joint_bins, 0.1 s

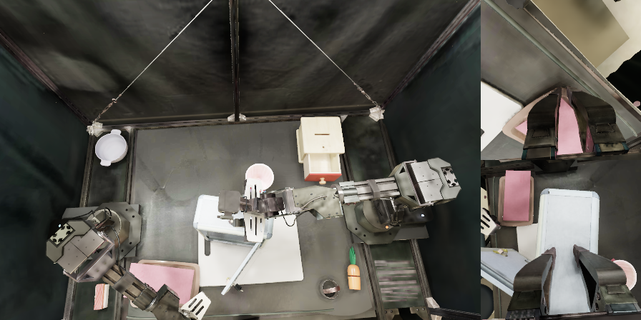R joints 4 3 -8 -6 58 11, -23 33 304, 5 60 -80, 100 -8 0, 24. L joints -44 20 16 0 54 1, -272 182 24, -1 0 -100, -70 71 1, 5. Camera -166 22 1066, 37 -3 -93, -6 -100 0

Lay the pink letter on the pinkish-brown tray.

128 128 128 128 128 128 91 128 128 128 128 128 128 17
